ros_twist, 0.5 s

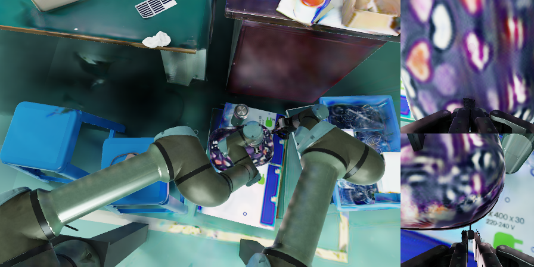R 629 -357 187, -10 39 -91, 97 24 -1, 10. L 536 -253 241, 6 -25 -97, 97 23 0, 1. Camera 230 1 1530, 24 3 -97, 14 -99 1

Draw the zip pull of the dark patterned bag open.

right_twist: {linear: {x: -0.003, y: 0.001, z: -0.002}, angular: {x: 0.00, y: 0.01, z: 0.00}}
right_gripper: {position: 0.000}
left_twist: {linear: {x: 0.000, y: 0.000, z: -0.008}, angular: {x: 0.00, y: 0.00, z: 0.00}}
left_gripper: {position: 0.000}
